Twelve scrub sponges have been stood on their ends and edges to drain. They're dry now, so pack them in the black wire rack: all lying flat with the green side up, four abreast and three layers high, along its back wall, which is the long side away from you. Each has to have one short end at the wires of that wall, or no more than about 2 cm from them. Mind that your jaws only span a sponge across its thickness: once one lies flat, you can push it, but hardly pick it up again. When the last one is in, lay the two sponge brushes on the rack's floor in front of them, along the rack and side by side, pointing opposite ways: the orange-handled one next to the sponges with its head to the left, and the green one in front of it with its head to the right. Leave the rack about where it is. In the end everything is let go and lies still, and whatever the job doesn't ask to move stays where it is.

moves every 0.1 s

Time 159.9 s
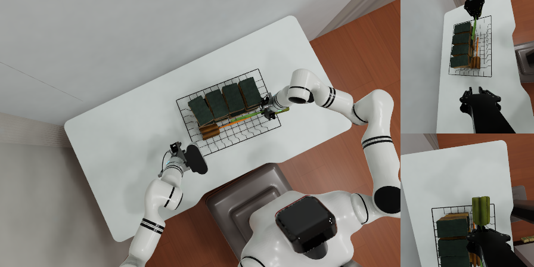C585 R560773296490599496529499404006e617697285 L481758262505592539542534416026e457666182

R483504485495496501494
R479506481493495500494
R476506479492495501494
R481504483494496501494
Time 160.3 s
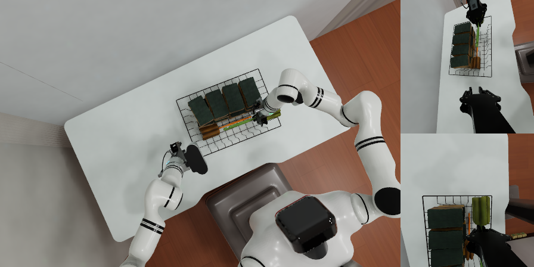C585 R552775290489598486535491407006e610698284 L481758262505592540542534416026e457666182

R486505488494496500494
R488506490495496501494
R489506491496497501494
R491505492496497500494
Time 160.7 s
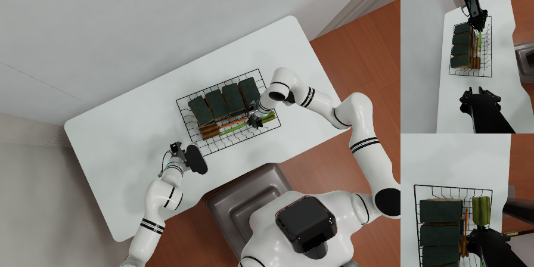C585 R548777286490597479540485410006e604698283 L481758262505592540542534416026e457666182

R493504494496498500494
R493503495497498501494
R494503495497499501494
R494503495497499500494
